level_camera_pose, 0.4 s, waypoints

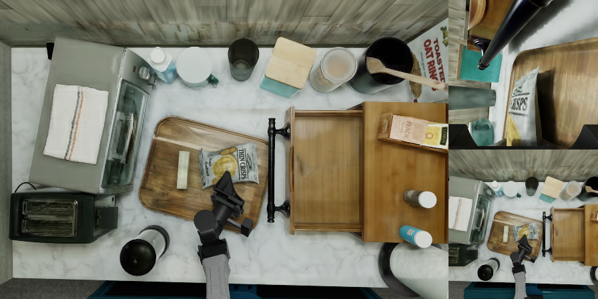R -4 1014 -52, 49 40 77, 2 88 -47, 44. Camera 1059, -1 100 4, 100 1 0
R499753237549540577502588453044

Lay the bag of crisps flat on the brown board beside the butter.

R500750229551538577500590456043
